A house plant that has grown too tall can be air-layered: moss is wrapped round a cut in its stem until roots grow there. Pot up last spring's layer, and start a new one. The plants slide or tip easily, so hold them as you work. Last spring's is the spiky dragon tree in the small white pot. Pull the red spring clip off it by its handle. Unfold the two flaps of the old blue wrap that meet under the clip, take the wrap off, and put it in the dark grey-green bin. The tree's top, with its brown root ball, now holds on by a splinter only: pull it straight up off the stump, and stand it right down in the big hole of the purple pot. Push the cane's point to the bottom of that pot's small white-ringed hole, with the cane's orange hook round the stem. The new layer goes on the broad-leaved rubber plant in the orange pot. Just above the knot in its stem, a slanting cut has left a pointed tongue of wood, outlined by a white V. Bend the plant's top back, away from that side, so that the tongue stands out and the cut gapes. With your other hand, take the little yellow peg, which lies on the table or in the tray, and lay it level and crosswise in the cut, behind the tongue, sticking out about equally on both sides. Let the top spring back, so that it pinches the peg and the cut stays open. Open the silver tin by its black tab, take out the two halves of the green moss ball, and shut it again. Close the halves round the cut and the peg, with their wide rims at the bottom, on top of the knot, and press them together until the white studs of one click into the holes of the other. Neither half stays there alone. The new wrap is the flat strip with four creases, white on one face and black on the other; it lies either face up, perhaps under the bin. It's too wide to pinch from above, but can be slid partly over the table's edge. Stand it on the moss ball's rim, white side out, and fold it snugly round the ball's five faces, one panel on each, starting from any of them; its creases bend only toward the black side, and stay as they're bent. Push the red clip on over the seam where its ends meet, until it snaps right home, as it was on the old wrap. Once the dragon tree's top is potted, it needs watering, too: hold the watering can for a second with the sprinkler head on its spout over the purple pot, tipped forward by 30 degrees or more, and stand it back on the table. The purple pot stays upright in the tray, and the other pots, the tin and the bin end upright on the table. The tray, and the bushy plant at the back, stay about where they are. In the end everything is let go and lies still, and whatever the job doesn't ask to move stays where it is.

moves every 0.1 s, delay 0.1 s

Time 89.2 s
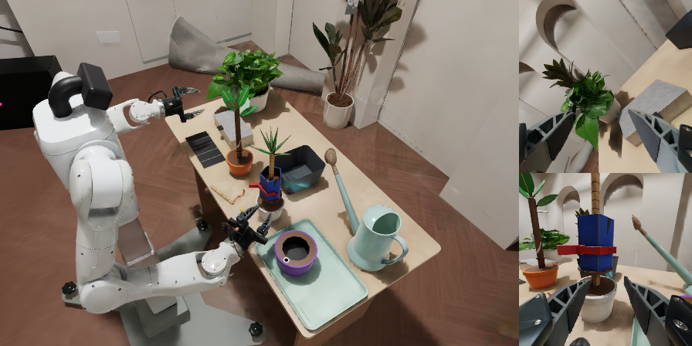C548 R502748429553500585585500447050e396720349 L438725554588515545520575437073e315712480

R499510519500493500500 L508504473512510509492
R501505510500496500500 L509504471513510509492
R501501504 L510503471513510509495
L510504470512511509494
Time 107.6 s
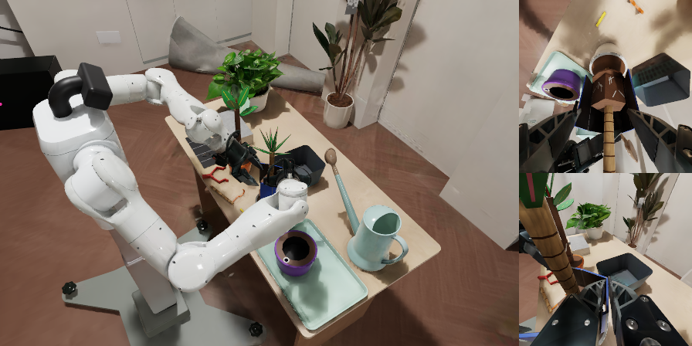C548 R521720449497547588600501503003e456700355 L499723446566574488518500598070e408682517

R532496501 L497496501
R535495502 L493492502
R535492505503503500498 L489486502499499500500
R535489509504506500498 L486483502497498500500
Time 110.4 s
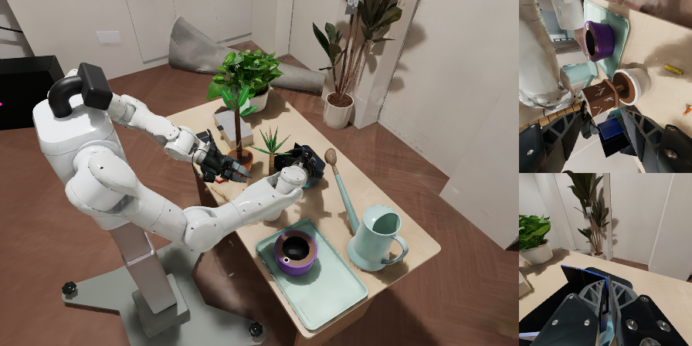C548 R547736481539537585589511455003e454709386 L488731451585547479462585537051e374710517

R503513510491495497498
R502512511491495497498
R503508508495497498498
R501507506497498499498
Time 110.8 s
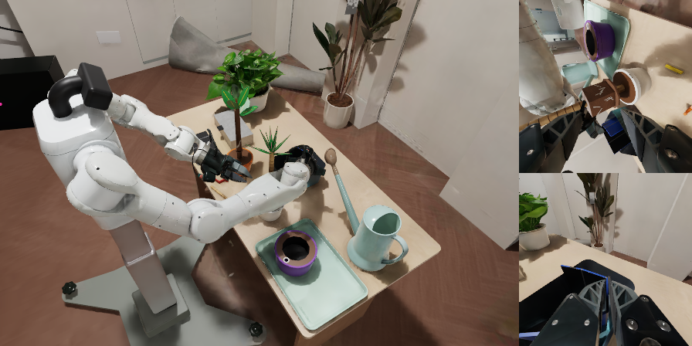C548 R548741484535545582591502459003e458705390 L489731451586547479462585537051e374710516

R501508503
R501505503499499499498
R500506503498499499498
R500506503
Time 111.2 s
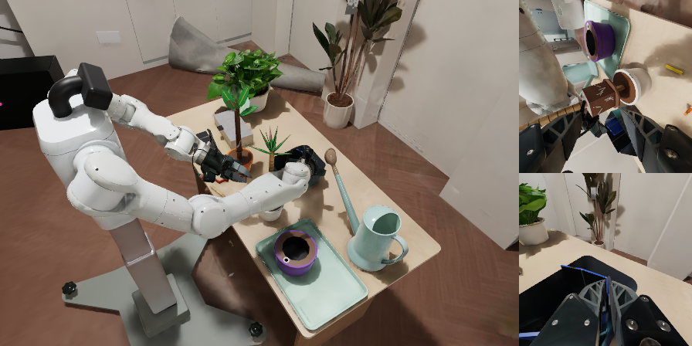C548 R549745485535547581592500460003e459703392 L489731451586547478462585537051e374710516

R500505502
R500504500
hold
hold
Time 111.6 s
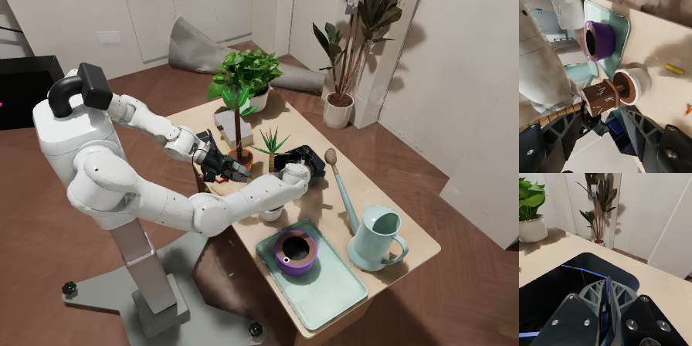C548 R549747485535548581592500460003e460703393 L489731451586547478462585537051e374710516

hold
hold
R500500501500500500516 L500501500497499500500
R500500501500500500516 L500502500494499500500
R498496496500500500511 L500504500489497501500
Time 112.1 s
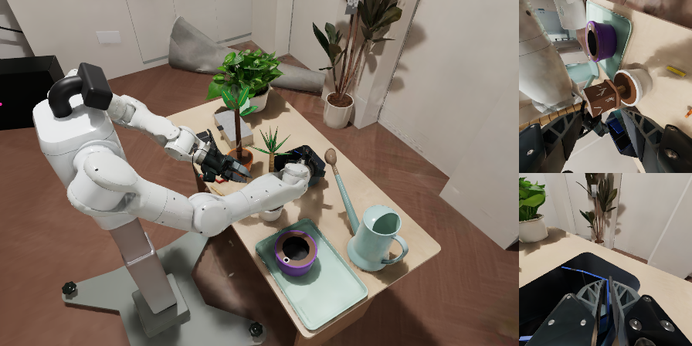C548 R549747486535548581592500461016e459703392 L489731450586546477463587532051e372711516

R497493491 L500505502486496502500
R496488480500498497500 L500506502485496501500
R496485471499495494500 L501505502485496501500
R498490474498497495500 L500506502489497501500
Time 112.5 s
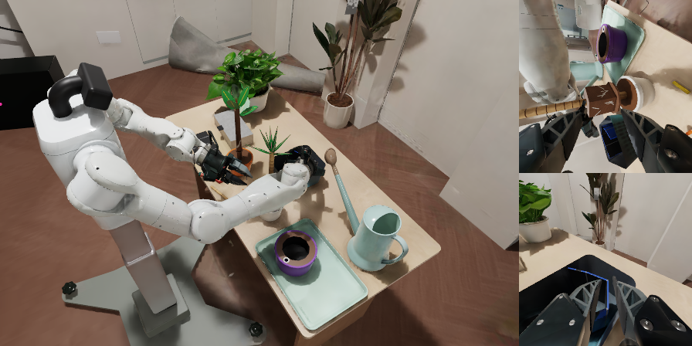C548 R547742481534547582593497463017e459705387 L489732450586542472460591513051e369713514

R499489474498496494500 L500503502491497501500
R497485472498493492500 L499504501489497501500
R500485466497493491500 L500504501488497501500
R498484467497493490500 L500506502488496501495
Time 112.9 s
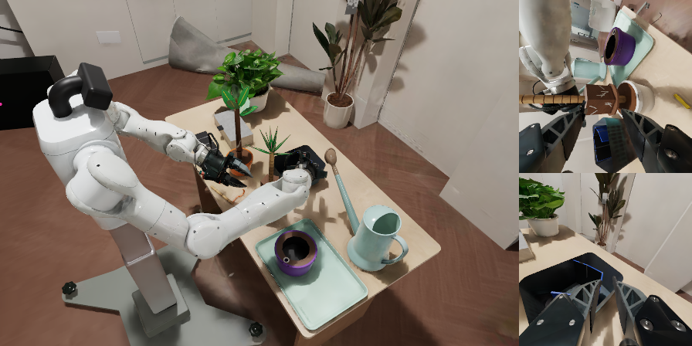C548 R546734469531545584595484473017e458705375 L489734450587538468458591494051e364716511

R498483467497493489500 L501504501487496501495
R498486471498494490500 L500505500489497501500
R497485471497493489500 L501504502488497501500
R495483470497491488500 L500505501485496501500
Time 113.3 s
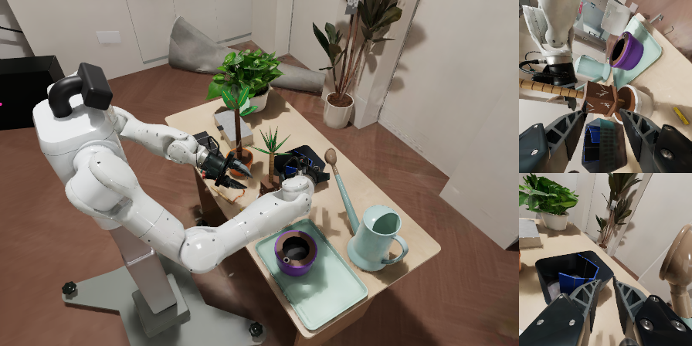C548 R544728460529543586594470483017e457703365 L489735450588533466458588478047e361718508

R498488477498494491500 L500505502490497501500
R497489478497494490500 L500506501488497501500
R493484477496491487500 L501504501484496501500
R495481475496491485505 L499508501483496502500
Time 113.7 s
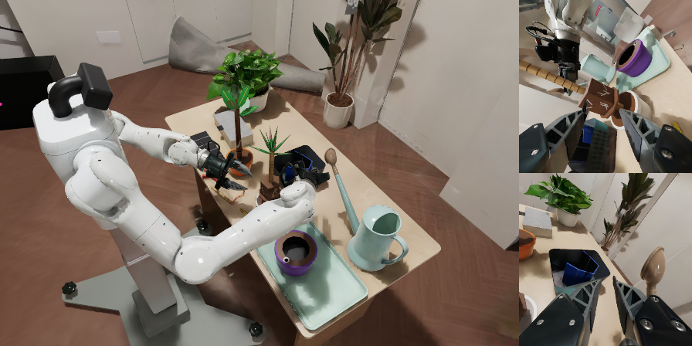C548 R542720450525541588588452497017e456700355 L489737450589527464459580456047e358721503

R495483478497491484505 L500507502482495501500
R494486481497491484505 L500508503482495502494
R494487483496492484500 L500509502483496502494
R493488486496492484500 L500508502483495501500
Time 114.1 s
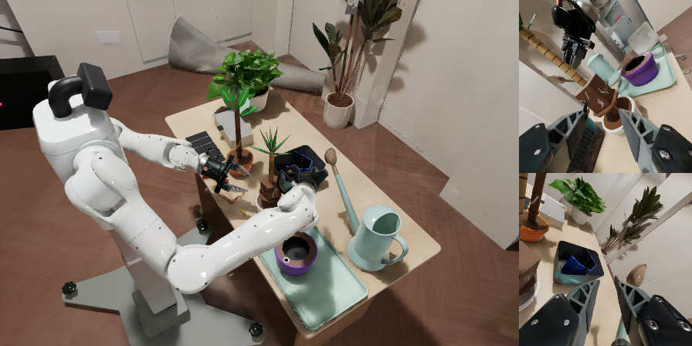C548 R539713442523539589573432511023e454696348 L490739451591518464461564434042e354723497

R494488488497493483500 L500509502482495502500
R495490490497494483500 L500510501482496502500
R494491492497493483500 L501510502483495501500
R494492493497494483505 L501512501483495502500
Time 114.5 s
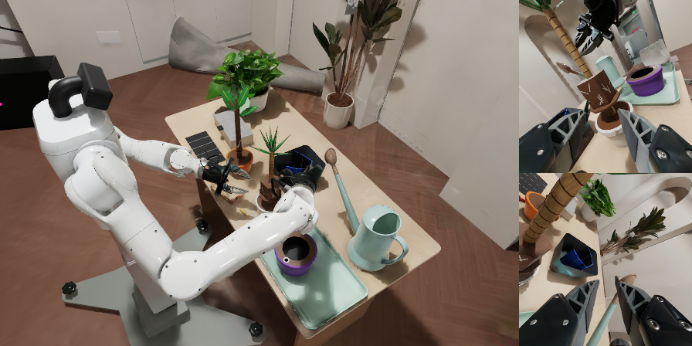C548 R537708439523537590554418520024e453694343 L490741451593511466464546419041e353725492

R494492493497495483505 L502513500482496502500
R493493493497494483500 L505513500482496501500
R494494492497495483500 L506515499483496502500
R495495491498496482500 L508515497484496502500
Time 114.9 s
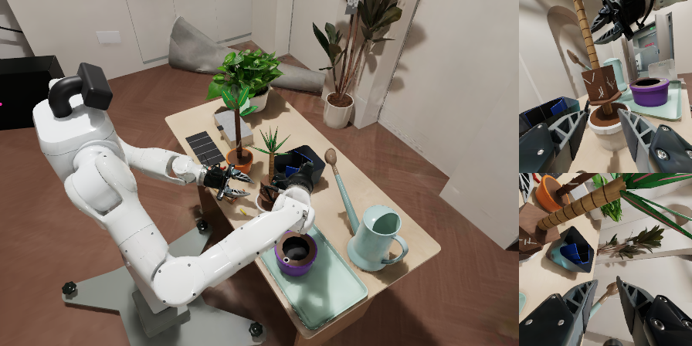C548 R535704436525534590525407528028e450692338 L492747451595503470470518406041e354727483

R494496491498495482500e489503492 L509514496484496501500e509504477
R493498491497496483505 L507511496488497501500
R493496492498497483505 L505509497492498502500
R492498492497496483500 L503505498497500501500
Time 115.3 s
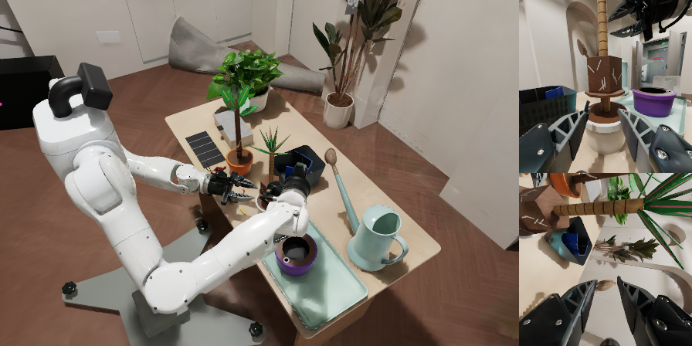C548 R532701433529530591497405532032e445693335 L495751450597500474474500403041e356728477

R493499491497496483500 L501501499
R493499492497497483500
R492500493497498483500e489491486
R490501494497497483500e489488485
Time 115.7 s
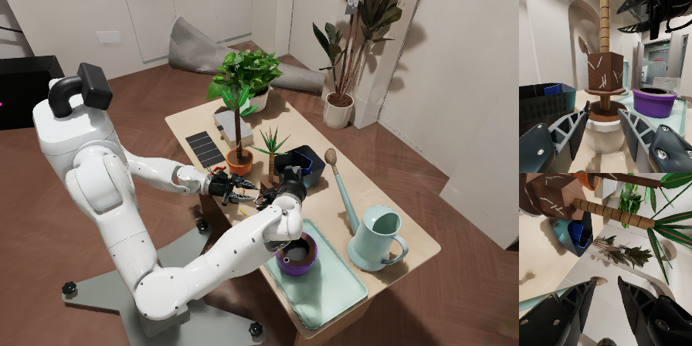C548 R530699430532525591470411535032e441693331 L495751449597500474474500403041e357729476

R490504493495497482500
R491503494496498482500
R489503495496498483500
R488504497495498483500
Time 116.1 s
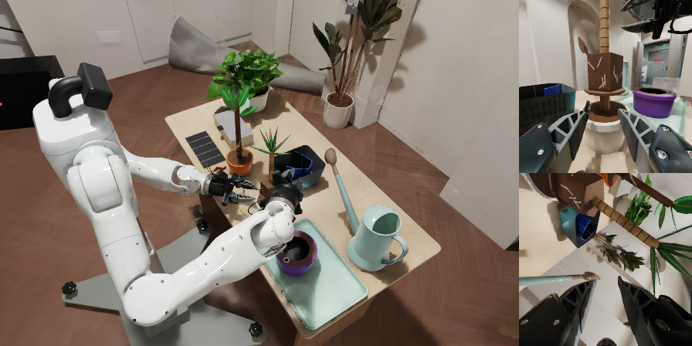C548 R526700428536522591446426539032e437690327 L495751449596500474474500404041e357729476

R488504498495498483500
R487505499494498484500
R486506500493498484500
R484505503493497483500
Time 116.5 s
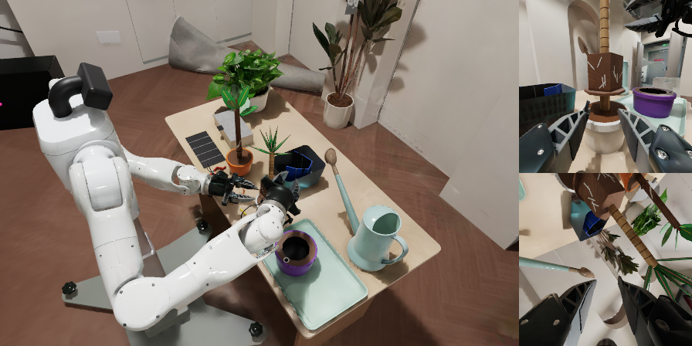C548 R522701428539521590428446544032e432689324 L495751449596500474474500404041e357729476

R483505504493497484500
R482505506491497485500
R481505508490497485500
R480504512489496486500
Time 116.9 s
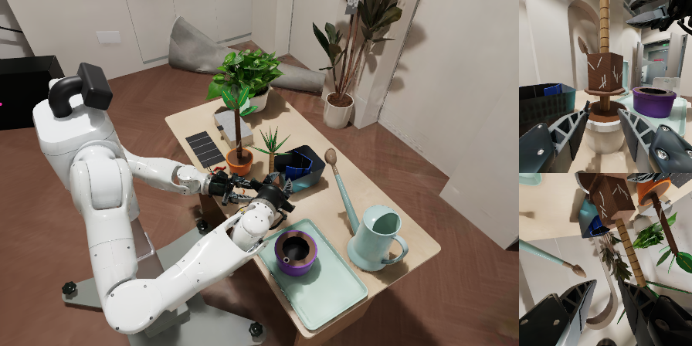C548 R515703430541523589416472546032e430686322 L495751449596500474474500404041e357729476

R481504513489495488500e503484494
R487501509493496492500e504487496
R490501507494497495500
R491500508494497496500
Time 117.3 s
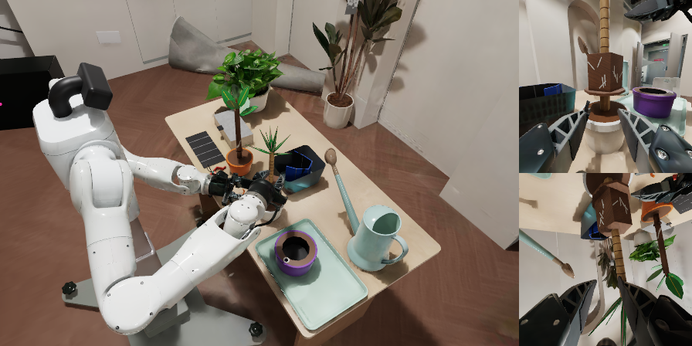C548 R509704434539528588411488544032e431682320 L495751449596500474474500404041e357729476

R491500508495497496500
R493500506495498497500
R494500506496498497500
R496498504498498498500
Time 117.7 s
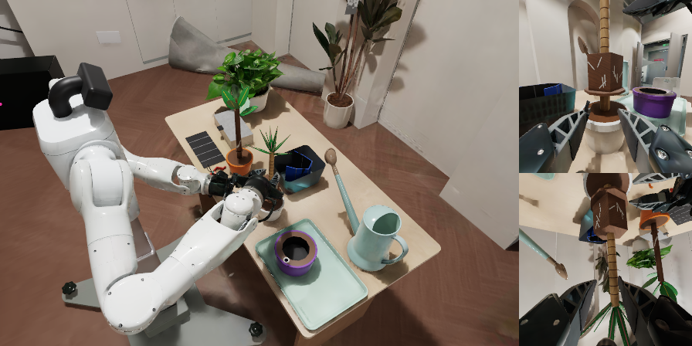C548 R506704437538533587409496541032e432679320 L495751449596500474474500404041e357729476

R496499504498499498500
R496499505497499498500
R494499506496498498500
R497499504498498499500
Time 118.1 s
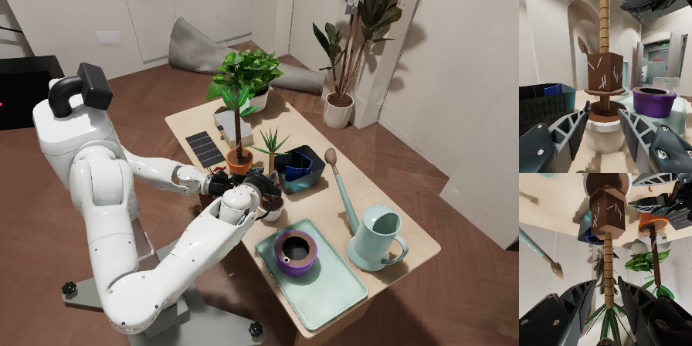C548 R505704438537536586408499540032e433678320 L495751449596500474474500404041e357729476

R499499502
hold
hold
hold
